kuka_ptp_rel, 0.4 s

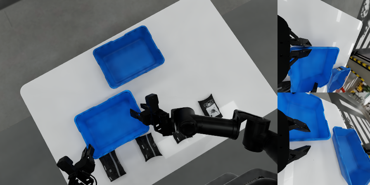R joints -22 -14 55 -87 -81 18 -50, 449 80 49, 56 30 -77, -2 -93 -37, 59. L joints 10 75 -29 -97 91 14 2, 391 375 57, 55 -30 -78, -1 -93 36, 12. Camera 365 109 1167, 13 -7 -99, -48 -87 0

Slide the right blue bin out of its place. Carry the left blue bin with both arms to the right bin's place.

R: PTP_REL {A1 -0.60, A2 -0.34, A3 0.79, A4 0.08, A5 -0.60, A6 -0.51, A7 -0.08}
R: GRIP(60.1)
L: GRIP(0.0)
